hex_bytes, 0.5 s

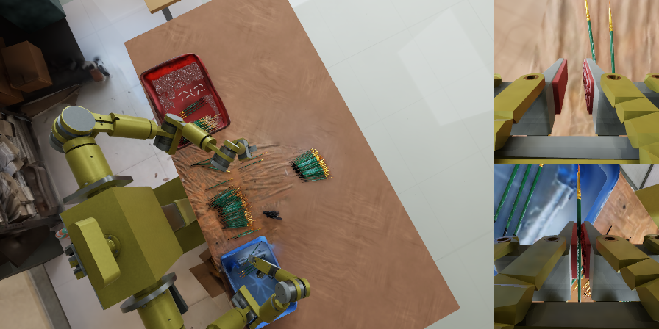R 21 1184 -340, -49 87 4, -77 -45 46, 4. L 13 1227 157, 20 98 6, 24 1 -97, 16. Camera 1287, 0 100 8, 100 0 0

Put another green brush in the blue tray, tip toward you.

8B479E83F85085DA2BFFF849893871856803643C73
